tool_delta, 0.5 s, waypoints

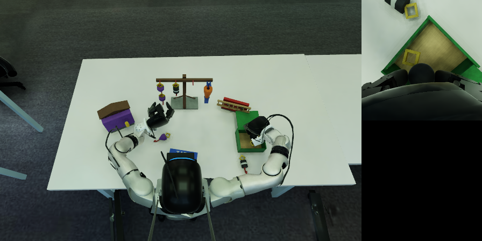R 328 912 410, 5 99 -14, -67 13 73, 36, tips -30 64 129, -30 108 124, -56 44 53. L -106 842 546, 2 9 100, 100 -3 -2, 47, tips 27 55 123, 31 114 125, 53 41 49. Camera 995, -2 88 48, 100 2 0

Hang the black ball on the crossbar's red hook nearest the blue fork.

R499504496497500500488i500500500 L500501500500500500505t499502500i500499500
